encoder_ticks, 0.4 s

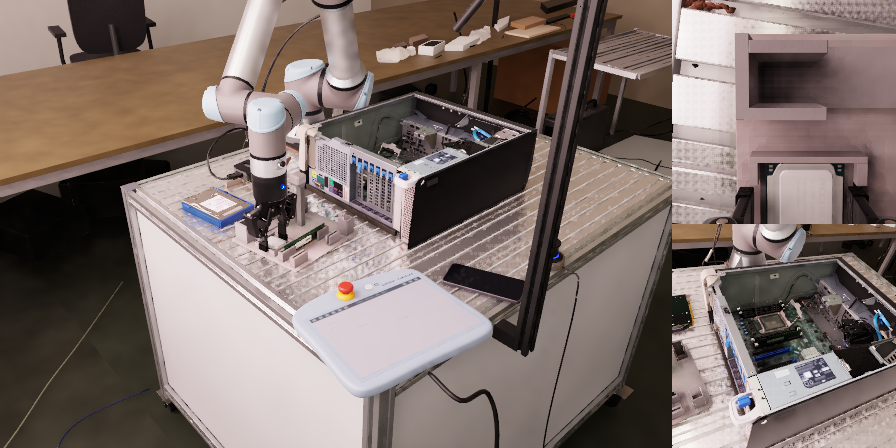R joints 32 -60 100 -131 -89 -66, 443 -445 23, 0 0 -100, -16 99 0, 57. Camera 1422 -1109 746, -65 57 -50, 66 76 0
2416,1367,3189,558,1035,1294,57

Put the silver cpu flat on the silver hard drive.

2416,1367,3190,555,1035,1294,5
